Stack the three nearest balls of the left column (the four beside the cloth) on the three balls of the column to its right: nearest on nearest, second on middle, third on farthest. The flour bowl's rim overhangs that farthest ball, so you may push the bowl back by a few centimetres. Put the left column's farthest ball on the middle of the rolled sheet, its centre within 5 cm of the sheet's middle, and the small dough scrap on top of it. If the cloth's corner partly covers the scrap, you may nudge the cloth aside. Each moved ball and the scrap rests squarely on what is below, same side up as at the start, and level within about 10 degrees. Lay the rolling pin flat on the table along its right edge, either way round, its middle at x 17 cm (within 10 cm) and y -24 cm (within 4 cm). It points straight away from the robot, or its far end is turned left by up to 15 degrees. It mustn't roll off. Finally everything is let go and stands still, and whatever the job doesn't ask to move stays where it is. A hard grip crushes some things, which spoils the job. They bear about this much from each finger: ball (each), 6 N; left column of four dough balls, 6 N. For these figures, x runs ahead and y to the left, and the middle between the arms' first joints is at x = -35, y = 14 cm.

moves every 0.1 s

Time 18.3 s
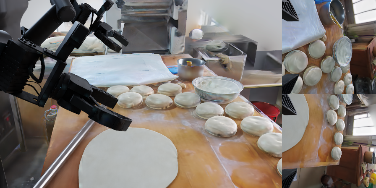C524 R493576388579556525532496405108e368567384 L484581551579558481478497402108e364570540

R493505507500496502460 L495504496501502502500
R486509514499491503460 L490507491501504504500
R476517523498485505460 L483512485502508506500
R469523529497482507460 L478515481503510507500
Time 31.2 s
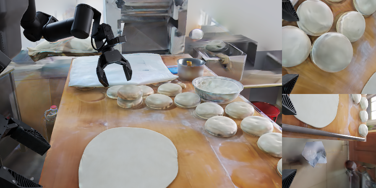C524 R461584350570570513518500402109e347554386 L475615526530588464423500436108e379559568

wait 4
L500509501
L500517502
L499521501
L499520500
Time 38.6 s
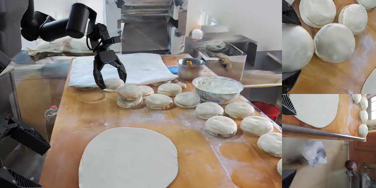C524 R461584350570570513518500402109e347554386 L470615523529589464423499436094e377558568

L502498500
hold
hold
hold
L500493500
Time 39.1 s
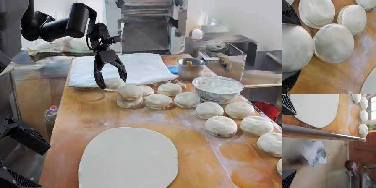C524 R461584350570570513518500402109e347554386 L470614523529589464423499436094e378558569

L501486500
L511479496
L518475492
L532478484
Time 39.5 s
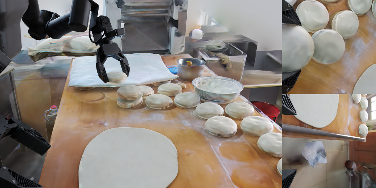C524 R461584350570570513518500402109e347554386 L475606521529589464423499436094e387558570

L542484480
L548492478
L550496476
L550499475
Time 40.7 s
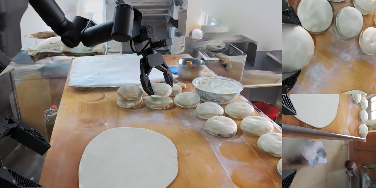C524 R461584350570570513518500402109e347554386 L518613503530589465423501436094e426561550

L498515498
L500507498
L499504499
hold
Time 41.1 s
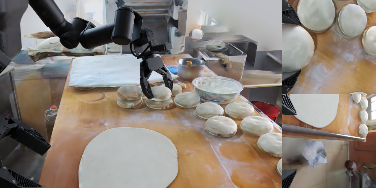C524 R461584350570570513518500402109e347554386 L517616503530589465423500436094e425562549

hold
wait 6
L500500500500500500514
L500501500500500500514
L501491499500499500512
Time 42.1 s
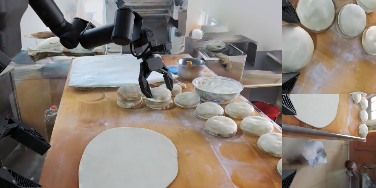C524 R461584350570570513518500402109e347554386 L517616503530589464424500436104e426562548

L502481499500499500506
L520474494
L537474491500498499500
L548493486499497499500
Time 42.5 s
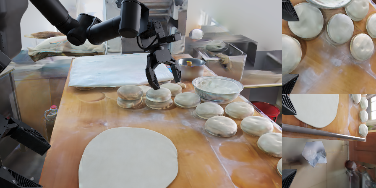C524 R461584350570570513518500402109e347554386 L528608500532588465425500434108e434558545

L551512484499497500500
L534525495
L521526504
L516518510
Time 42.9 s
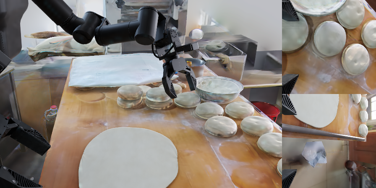C524 R461584350570570513518500402109e347554386 L541616498532588464426499433108e442554535

L517506509
L520499510
L519499510
L511500506
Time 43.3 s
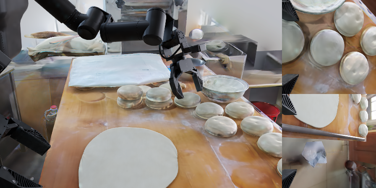C524 R461584350570570513518500402109e347554386 L547617500532588464426499433108e447549533

L504500504e504494504
Le501497505
L500500504
hold
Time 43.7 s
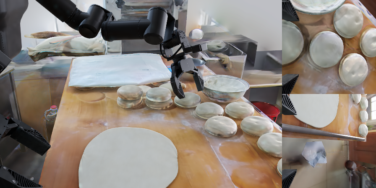C524 R461584350570570513518500402109e347554386 L548617501532588464426499432108e448548534

hold
hold
hold
L496490498
L492481495
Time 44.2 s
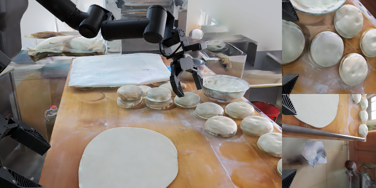C524 R461584350570570513518500402109e347554386 L547616501532588465427499432108e448548534

L476479505500506499500
L460482519501512500500
L446493535502515500500
L439498535501517499500
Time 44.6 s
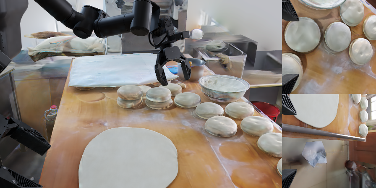C524 R461584350570570513518500402109e347554386 L530607509526588460416500446108e436551553

L434504537500518500500
L435503537500518501500
L442508536501516501500
L448513531501514500500
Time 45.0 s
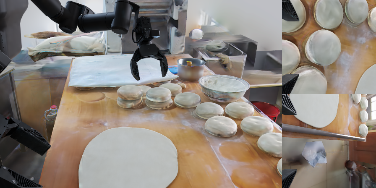C524 R461584350570570513518500402109e347554386 L506609523515588456405501469108e416550572

L465519519500509501500
L482523510500504501500
L494514503
L497505503
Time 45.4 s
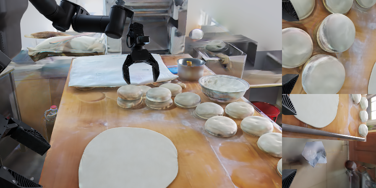C524 R461584350570570513518500402109e347554386 L499615527512588455403500475108e409549576

hold
hold
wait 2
L500508498500505500500
L500516495500509500500
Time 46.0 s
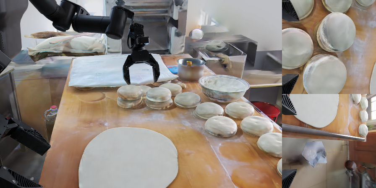C524 R461584350570570513518500402109e347554386 L499616527511588454403501477108e410549576

L499521496500506500500
L499521498
L499517500
L499513499
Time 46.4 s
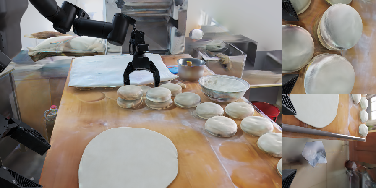C524 R461584350570570513518500402109e347554386 L499624526509588454402501482108e411550574

L499507499500500501484
L499503499500501501484
L500501499500501500487
L500501499500500500494
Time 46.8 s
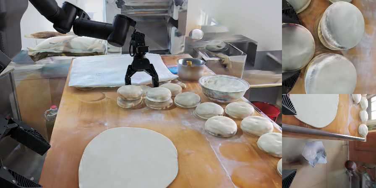C524 R461584350570570513518500402109e347554386 L499625526508588454401500483096e411551574

L500500499
hold
L501496500
L503492502500500500506
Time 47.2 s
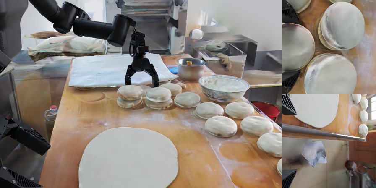C524 R461584350570570513518500402109e347554386 L499625526508588454402500483096e411551574

L503483502
L504475503
L504473501
L503476501
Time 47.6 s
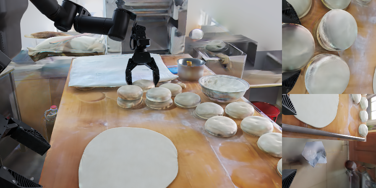C524 R461584350570570513518500402109e347554386 L499617527508588454402500483096e412548576

L502485500
L502493500
L501497500
L500497500
L500497500
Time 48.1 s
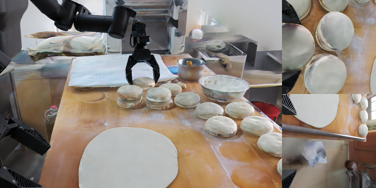C524 R461584350570570513518500402109e347554386 L499615527508588454401500483096e412548576

L501497500
hold
hold
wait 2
L502490499500499500500
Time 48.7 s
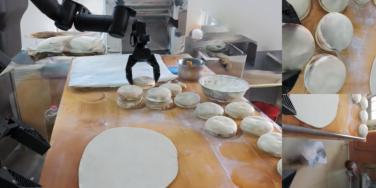C524 R461584350570570513518500402109e347554386 L499614527508588454402500482096e412548576

L504481499500498500500
L521478492500490499500
L535480486500481499500
L546486477499477499500
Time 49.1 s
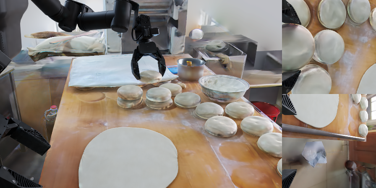C524 R461584350570570513518500402109e347554386 L509607524517588457407500463096e418549571

L551494476499475499500
L553498476500473500500
L552499476500473500500
L550499476500474500500
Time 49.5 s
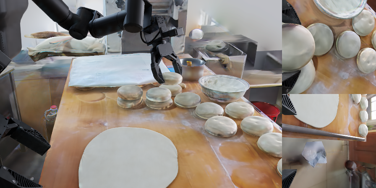C524 R461584350570570513518500402109e347554386 L531606515533589467429500430096e434553552

L546500478499475500500
L541504481499479500500
L535511484499482500500
L519520491499489501500
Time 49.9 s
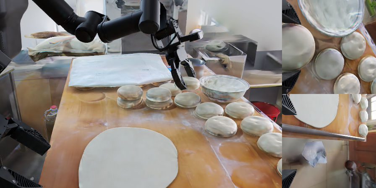C524 R461584350570570513518500402109e347554386 L546609509542588477451500413096e444552532

L506525495499496501500
L501523501
L499518499
L500509498
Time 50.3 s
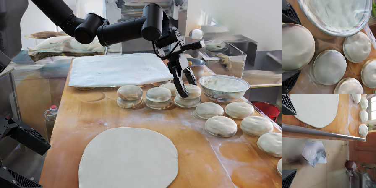C524 R461584350570570513518500402109e347554386 L548616509542588478454500411096e445553528

L499504499
hold
hold
hold
hold
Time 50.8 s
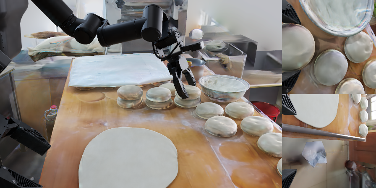C524 R461584350570570513518500402109e347554386 L547617509541588478454499411096e444553528

L501500499500500500514
L500501499500500500513
L499491502500502500510
L496483505500504500505
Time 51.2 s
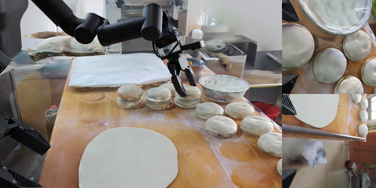C524 R461584350570570513518500402109e347554386 L547615508541588476452499412107e444553531

L491481515501512500500
L485484522501520500500e493491553
L481493533502525499500e488488561
L479498537503527499500
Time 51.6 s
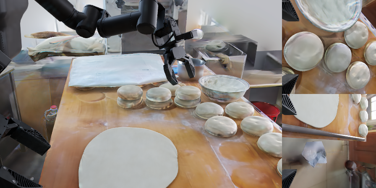C524 R461584350570570513518500402108e347554386 L541608516533587464427499431108e441549549

L476503536503528501500
L477504535502528501500
L480508534501524500500
L481513532501521501500
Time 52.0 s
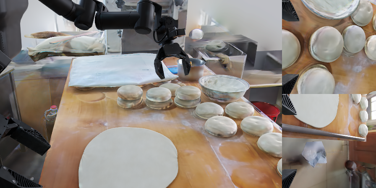C524 R461584350570570513518500402108e347554386 L532610528518588455406501465108e437544562

L486518521501514501500
L493520514501506501500
L496514506
L499506502
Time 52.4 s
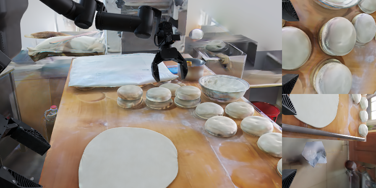C524 R461584350570570513518500402108e347554386 L530615533512588455403500474108e437543563

hold
L499502501
L499502502
L499502502
L499502501
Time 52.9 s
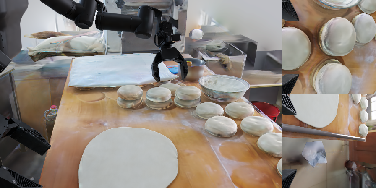C524 R461584350570570513518500402108e347554386 L530615533512588455403500474108e437543563

hold
hold
L499509501
L498518501
L497523499
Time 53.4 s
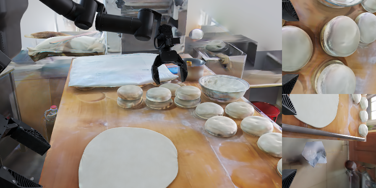C524 R461584350570570513518500402108e347554386 L530620533513588455403501474108e437544562

L498523499
L499517499
L499512500
L500506499500501500489
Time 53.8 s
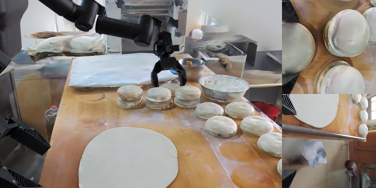C524 R461584350570570513518500402108e347554386 L529626533512588455403500474107e438545559

L501502499500501500489
L501499499500500500491
hold
hold
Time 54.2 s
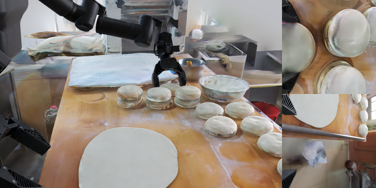C524 R461584350570570513518500402108e347554386 L529626533512588455403500474101e439545559

hold
L500495499500500500506
L500491500
L501482500
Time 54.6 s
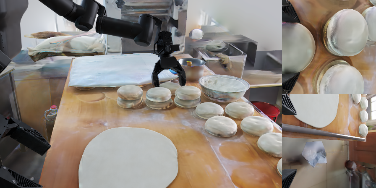C524 R461584350570570513518500402108e347554386 L529624533511589455403500475101e438545560

L501476500
L502475500
L502478500
L502486500
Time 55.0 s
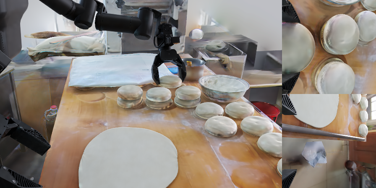C524 R461584350570570513518500402108e347554386 L529617533511589455403500475101e437543563

L502493499
L501497500
L501497500
L501498501
L501498501
L501498500
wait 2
L500490498
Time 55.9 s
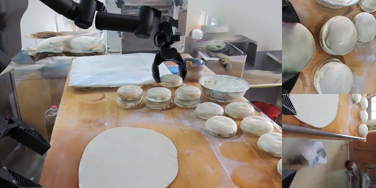C524 R461584350570570513518500402108e347554386 L529616533512589455403500474101e437543563

L499482495
L493479477
L487480461
L481489445
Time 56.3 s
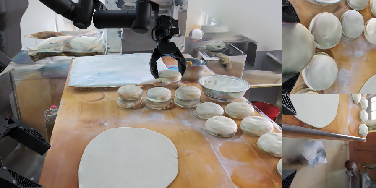C524 R461584350570570513518500402108e347554386 L526607522512589455404500473101e434544564

L478496439500502500500
L475501433
L476501433
L476501434500502500500
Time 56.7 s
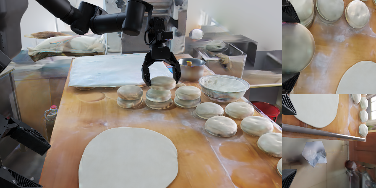C524 R461584350570570513518500402108e347554386 L517606497512589455403500474101e434550558

L476501433
L476501433499503499500e504517467
L475501434e504516464
L474502434
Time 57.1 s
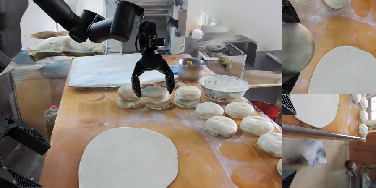C524 R461584350570570513518500402108e347554386 L508606471511588454403500476101e436555545

L476501434
L476500433
L476499434500502500500
L476501435
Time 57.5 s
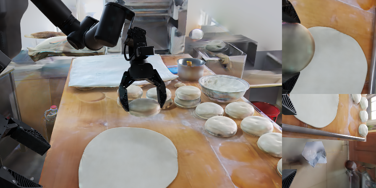C524 R461584350570570513518500402108e347554386 L499606445511588454403500477101e439558528

L477501436
L478506440500502500500
L479511444
L489521464
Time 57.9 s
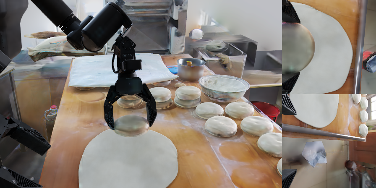C524 R461584350570570513518500402108e347554386 L491609423509588453402499479101e444554515

L494529473e539455499
L496535483e526468499
L501538495502498499500e515481498
L506531505503498499500
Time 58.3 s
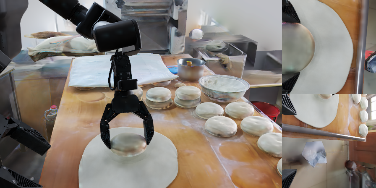C524 R461584350570570513518500402108e347554386 L489621417509588453402499479101e451545515

L503520504
L500508500
L500503499
hold
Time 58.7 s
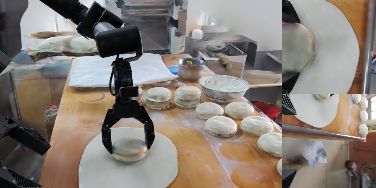C524 R461584350570570513518500402108e347554386 L490624418510588454402500479101e451545515

hold
hold
hold
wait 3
L500500500500500500514
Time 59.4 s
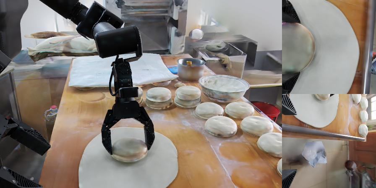C524 R461584350570570513518500402108e347554386 L489624417510588454402500479102e452545515

L500501500500500500507
L500490500500500500506
L500481501
L504463505500499500500
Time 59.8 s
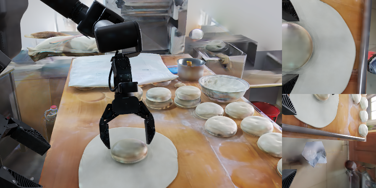C524 R461584350570570513518500402108e347554386 L489619417509589455402499479108e452543516

L506453512500497500500
L517458532499493499460
L523471550499490499460
L527488565500487500461e498497549
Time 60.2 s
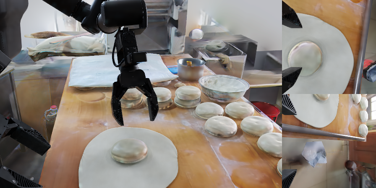C524 R461584350570570513518500402108e347554386 L496605432515588456405500468079e453541527

L525496563500487500478e495496549
L528500566500486500492
L526499564500487500500
L525501565500487500500
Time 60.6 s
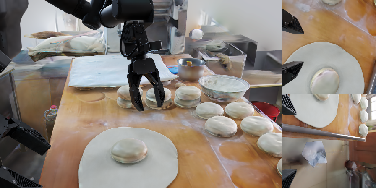C524 R461584350570570513518500402108e347554386 L505604455522588459412500453064e450540543

L525500564500487500500
L525500565500487500500
L524500564500487500500
L524500565500486501500
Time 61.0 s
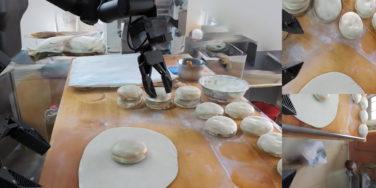C524 R461584350570570513518500402108e347554386 L517604485531588464424501435064e444538559

L525501565499486501500e488486528
L526501566500486500500e488486526
L526502569501487500500
L525501566500487500500
